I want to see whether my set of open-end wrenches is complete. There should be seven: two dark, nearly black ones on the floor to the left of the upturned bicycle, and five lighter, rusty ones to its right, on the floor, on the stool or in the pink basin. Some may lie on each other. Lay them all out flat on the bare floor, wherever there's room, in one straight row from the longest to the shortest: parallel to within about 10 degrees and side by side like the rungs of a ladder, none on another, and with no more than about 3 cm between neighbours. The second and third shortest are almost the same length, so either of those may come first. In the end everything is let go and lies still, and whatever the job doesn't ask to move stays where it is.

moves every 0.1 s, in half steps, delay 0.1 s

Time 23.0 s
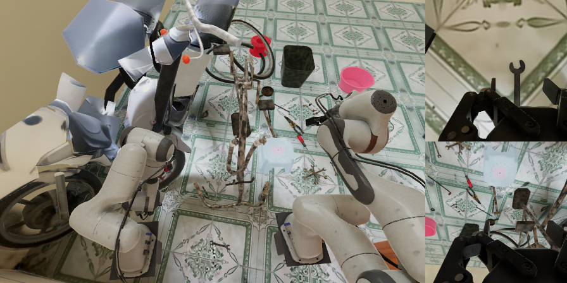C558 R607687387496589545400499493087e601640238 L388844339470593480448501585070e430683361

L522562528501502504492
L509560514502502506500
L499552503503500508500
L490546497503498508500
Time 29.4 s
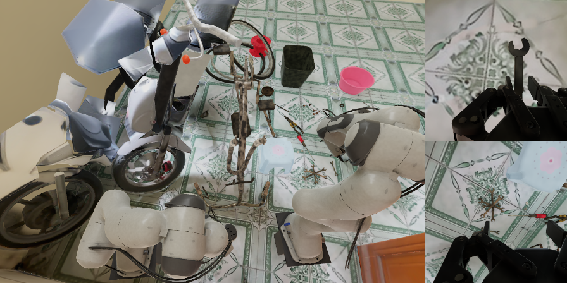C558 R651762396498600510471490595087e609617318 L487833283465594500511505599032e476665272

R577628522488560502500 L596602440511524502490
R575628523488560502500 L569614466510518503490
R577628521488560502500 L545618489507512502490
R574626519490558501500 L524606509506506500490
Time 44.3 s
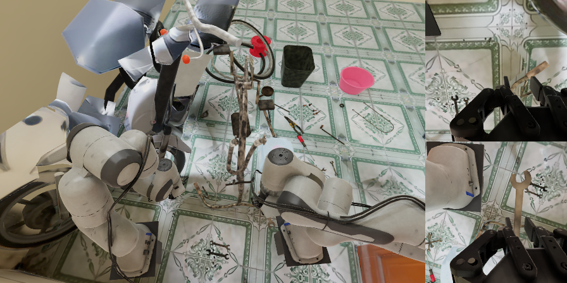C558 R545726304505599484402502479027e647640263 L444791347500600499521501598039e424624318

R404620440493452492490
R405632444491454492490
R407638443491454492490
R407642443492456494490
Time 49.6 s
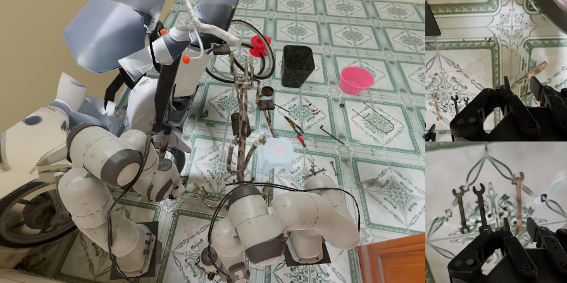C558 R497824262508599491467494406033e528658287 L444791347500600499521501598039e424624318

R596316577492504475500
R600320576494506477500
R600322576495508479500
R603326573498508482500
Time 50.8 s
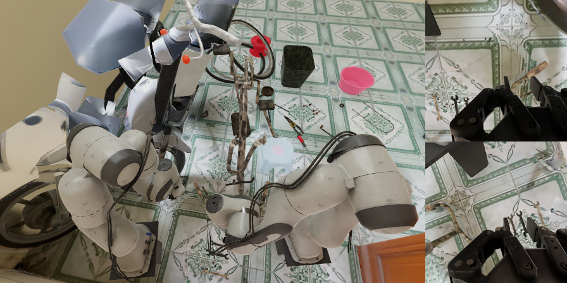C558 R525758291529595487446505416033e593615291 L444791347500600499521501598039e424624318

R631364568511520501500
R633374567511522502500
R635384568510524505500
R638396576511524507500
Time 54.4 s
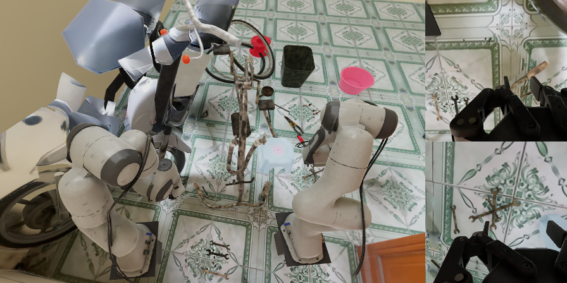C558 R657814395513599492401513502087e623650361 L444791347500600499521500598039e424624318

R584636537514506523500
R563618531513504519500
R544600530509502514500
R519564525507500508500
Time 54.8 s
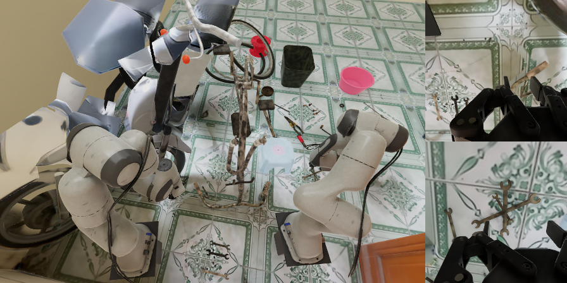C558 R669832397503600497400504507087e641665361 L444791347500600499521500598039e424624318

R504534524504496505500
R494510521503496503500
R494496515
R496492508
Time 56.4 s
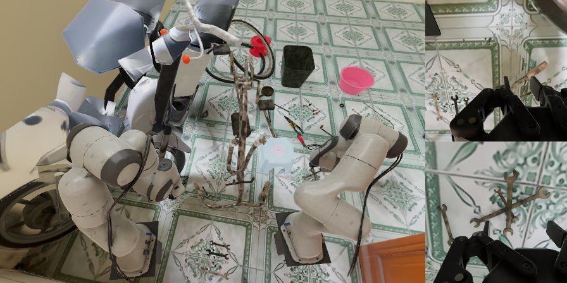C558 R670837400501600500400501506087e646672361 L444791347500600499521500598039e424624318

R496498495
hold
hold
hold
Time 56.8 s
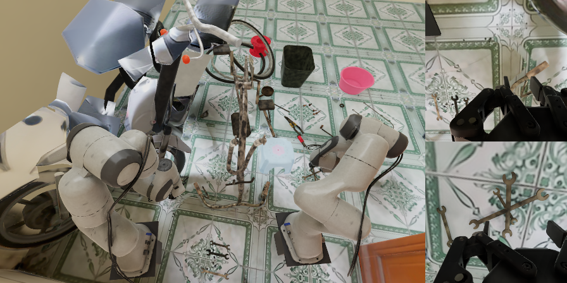C558 R669836400501600499400501506087e646671361 L444791347500600499521500598039e424624318

hold
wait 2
R504524501500500500460
R506546498501500502460
R510570499501500502463
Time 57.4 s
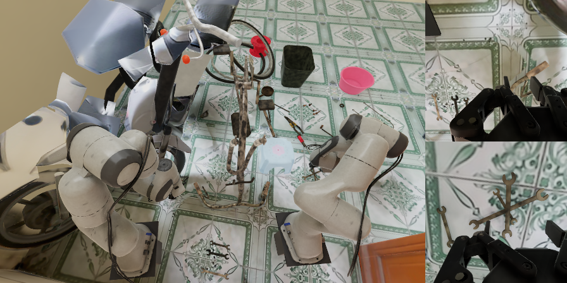C558 R669836399501600499400501506079e646672361 L444791347500600499521500598039e424624318

R515594499503500501474
R515596506503500501483
R515592512504498501494
R512578517
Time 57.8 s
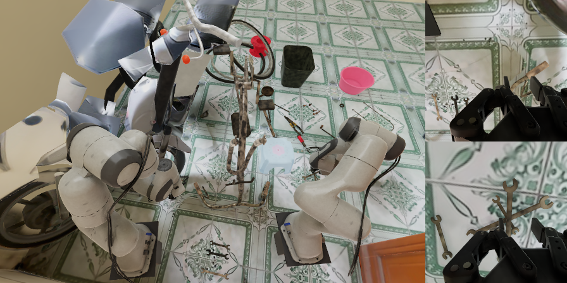C558 R669845396499600497400499506048e648678361 L444791347500600499521500598039e424624318

R513564521506498498500
R511554521506500498500
R511548520508500497500
R510544518506500498500
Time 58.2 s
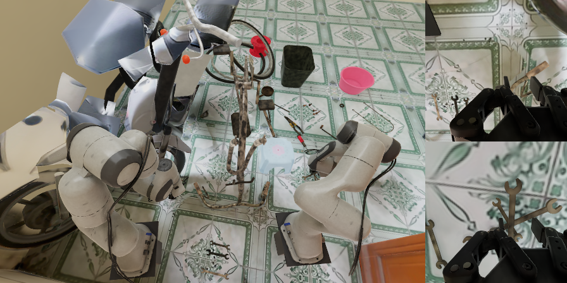C558 R670850397499600497400499505048e649684362 L444791347500600499521500598039e424624318

R510544516506500498500
R510542516506500498500
R510542516506500498500
R509536514506500498500
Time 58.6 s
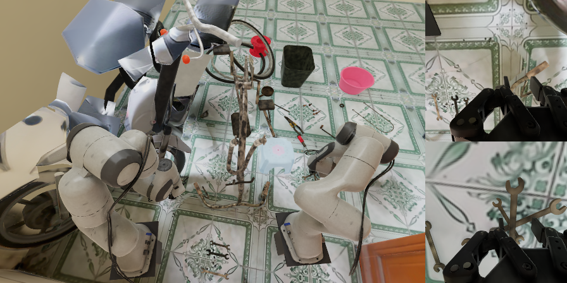C558 R670853397499600497400499506048e649686362 L444791347500600499521500598039e424624318

R509532514506500498500
R507526515506500498460
R507520515506500498460
R507516515506500498460
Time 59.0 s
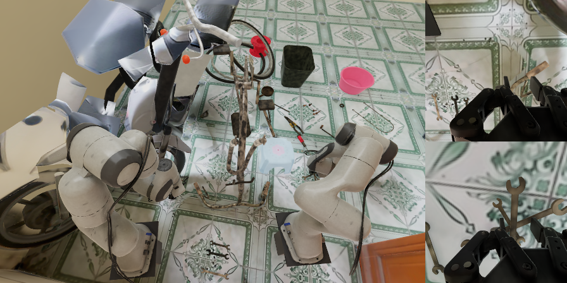C558 R670854397499600497400499506035e649687362 L444791347500600499521500598039e424624318

R508514512506500498464
R508494512506500498473
R508474512506500498473
R508448512506500498473
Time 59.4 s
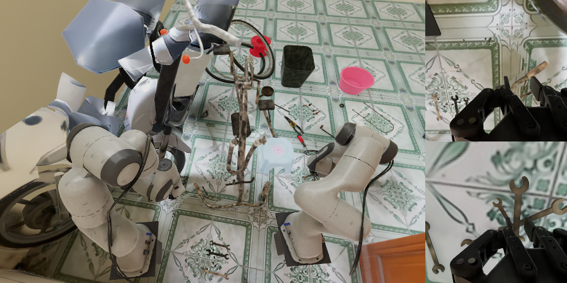C558 R670853398499600497400499506026e649686362 L444791347500600499521500598039e424624318

R504426507
R501424502
R497432497
R496454495
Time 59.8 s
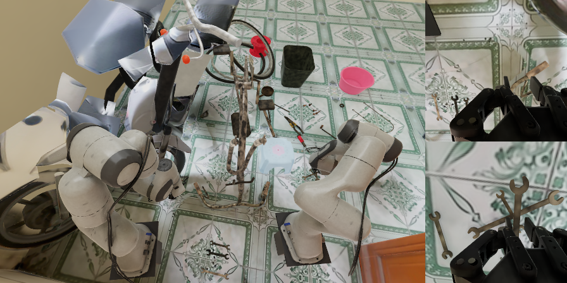C558 R671844400500600499400500506026e648680361 L444791347500600499521500598039e424624318

R496474493
R496490493
R496498495
R497502497
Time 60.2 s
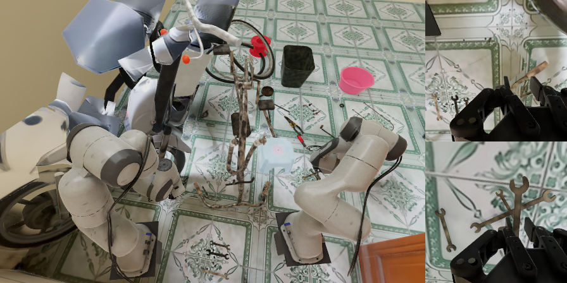C558 R671841399500600499400500506026e648676360 L444791347500600499521500598039e424624318

R499500498
hold
hold
hold
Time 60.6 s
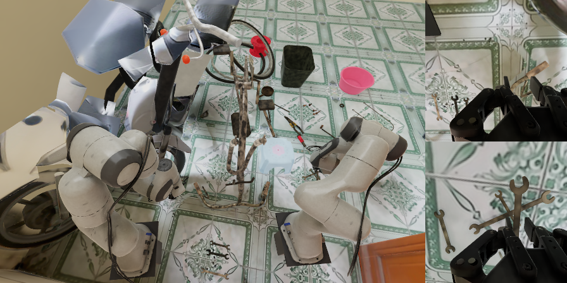C558 R671841399500600499400500506026e648676360 L444791347500600499521500598039e424624318

hold
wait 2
R489476499499498496490
R477452495498498494490
R449416488494496489490
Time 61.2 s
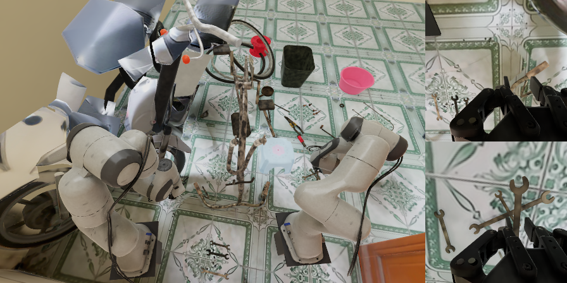C558 R670840399500600499400500505026e646673361 L444791347500600499521500598039e424624318

R430388479490496484490
R410368471487496481490
R400356466485498480490
R395352459485498482490
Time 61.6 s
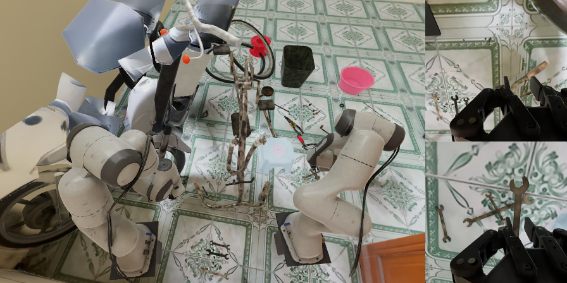C558 R659825397506600495400506499026e633659362 L444791347500600499521500598039e424624318

R397352452485500482490
R404354446486500484490
R407356443487500486490
R409356442487500487490
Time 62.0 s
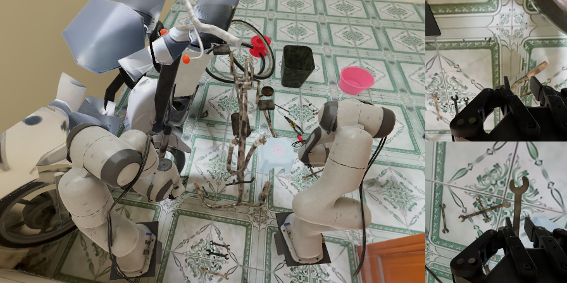C558 R645808392513599489401513495026e614643359 L444791347500600499521500598039e424624318

R409354444488498489490
R411354443491498492490
R413352443494496494490
R416352440495496497490
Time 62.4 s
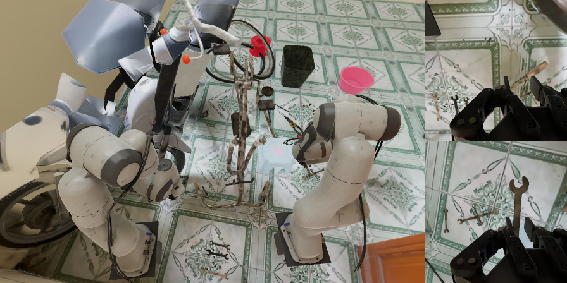C558 R630787383518597482402516489026e602626340 L444791347500600499521500598039e424624318

R417352437497496499490
R419352435498496501490
R421352434501496502490
R420354432501494504490
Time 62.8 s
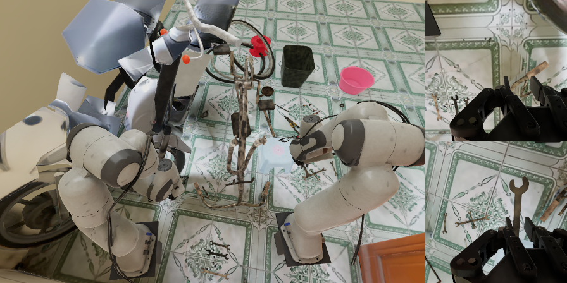C558 R619771375519596478402515485026e603616316 L444791347500600499521500598039e424624318

R419358430504492505490
R416362427504492507490
R413366424505492509490
R409370419506490511490
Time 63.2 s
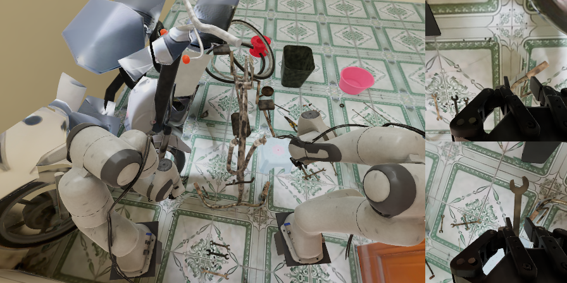C558 R606749362517596477403512478026e611617282 L444791347500600499521500598039e424624318

R409374417506486513490
R407384411506484513490
R405390407506480513490
R402402402508478512490
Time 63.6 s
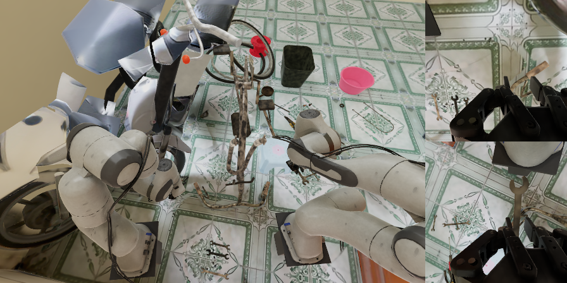C558 R593733349514596478405507470026e622629258 L444791347500600499521500598039e424624318

R399412401508476510490
R393428397509474508490e609602455
R390440394508474506490e608582489
R385460391506472504490
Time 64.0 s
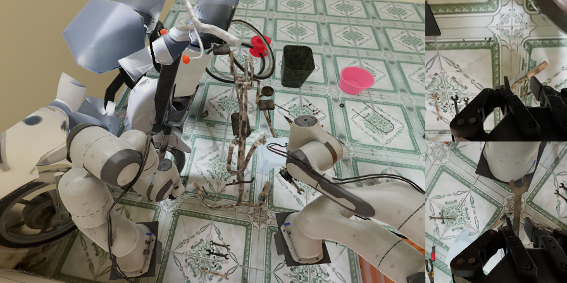C558 R578722333512598482410503456026e634642247 L444791347500600499521500598039e424624318

R384476389504472505490
R383500392501472502490
R384518394500472500490
R381542403497472499490
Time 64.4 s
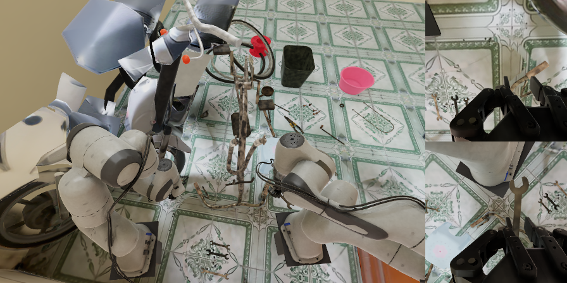C558 R562722317512598485419501441026e645646252 L444791347500600499521500598039e424624318

R379560410495472497490
R379580418490474495490e409360607
R381594422487474492490e365342613
R385608427484476491490
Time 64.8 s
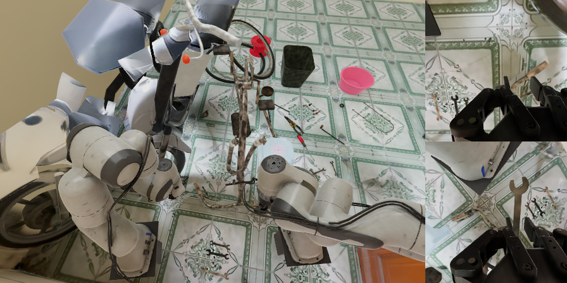C558 R548731307511599488428499431026e644640260 L444791347500600499521500598039e424624318

R387618428482474491490
R387626428478474493490
R386630425478476493490
R385636423477476495490
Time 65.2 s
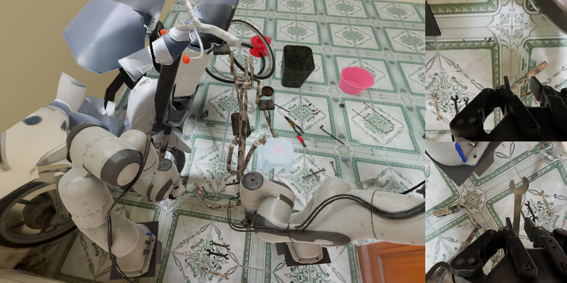C558 R535750299513598486438497421026e621622275 L444791347500600499521500598039e424624318

R385642421478478497490
R388650420478480499490
R391656421478482499490
R396662423483482499490
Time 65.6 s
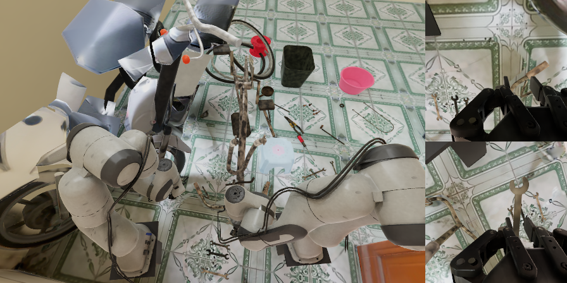C558 R524768292514598484449493415026e589616291 L444791347500600499521500598039e424624318

R398668425485482501490
R404672423489486504490
R410676421493488504490
R419680422498490507490
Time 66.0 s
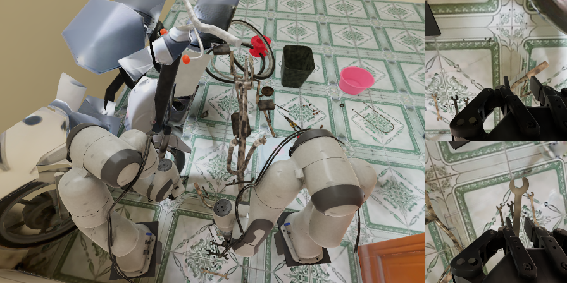C558 R514788284513597482460488409026e559625304 L444791347500600499521500598039e424624318

R424682424505490509490
R429684427510488511490
R434684429515488512490
R440686434519488513490
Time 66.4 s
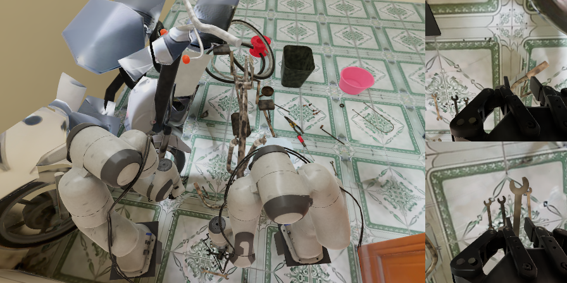C558 R507807275510598484467488406026e539641301 L444791347500600499521500598039e424624318

R443688437522488514490
R448690446522490516490
R452690453522492516490
R460672469517496513490
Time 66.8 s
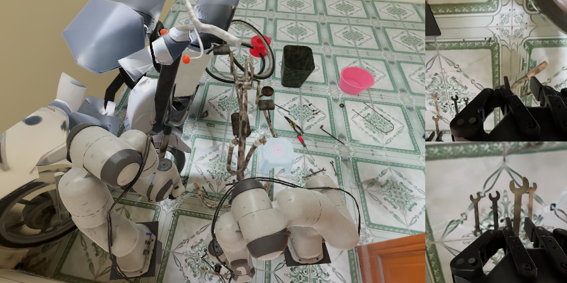C558 R503829266506600493476495403026e527661284 L444791347500600499521500598039e424624318

R464652482512498511490
R467622496507502508490
R468598505504504507490
R471576508504506507490
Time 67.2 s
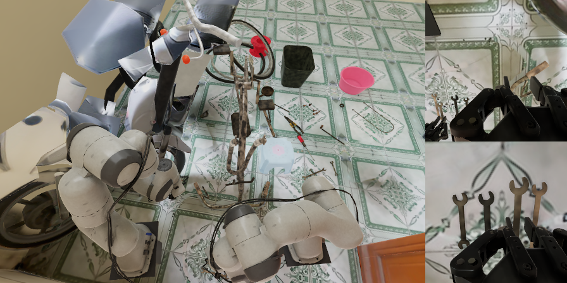C558 R501849262503600499479499402026e523679272 L444791347500600499521500598039e424624318

R474562505504504505490
R480546503504504505490
R482534502504504505490
R484528501504504505514
